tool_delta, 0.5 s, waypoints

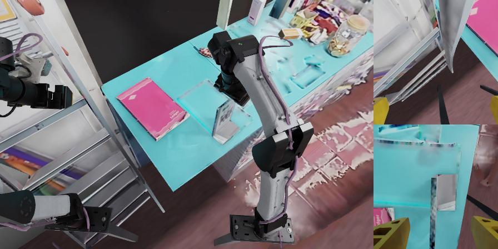R 169 597 463, 24 94 23, 73 -1 -69, 58. L -379 527 384, 3 89 46, 100 -2 -3, 94. Camera 827, 2 86 50, 100 -2 0

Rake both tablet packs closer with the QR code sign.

R484492537498500507489
